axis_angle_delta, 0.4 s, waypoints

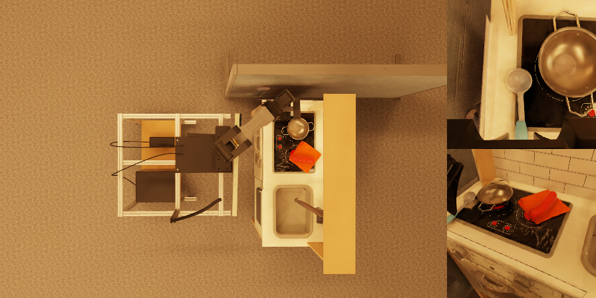R 223 156 34, 40 -1 -91, 4 -100 3, 35. Camera -57 16 2009, 3 -1 -100, 100 0 3

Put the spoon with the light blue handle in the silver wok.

position: 0.0 -0.1 -1.7; rotation: 0.37 -0.70 0.61 0.7; gripper: 3.6
